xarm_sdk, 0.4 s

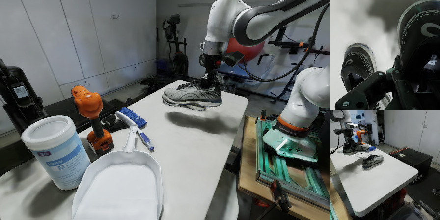R 407 128 181, 0 -5 -100, 13 99 -5, 21. Camera 299 748 451, 39 -74 -55, -87 -49 3
arm.set_servo_cartesian([406.7, 128.0, 180.9, -177.0, 0.2, 172.6])
arm.set_gripper_position(203)

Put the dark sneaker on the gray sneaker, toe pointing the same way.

arm.set_servo_cartesian([405.9, 129.4, 190.1, -177.8, -0.3, 173.4])
arm.set_gripper_position(3)
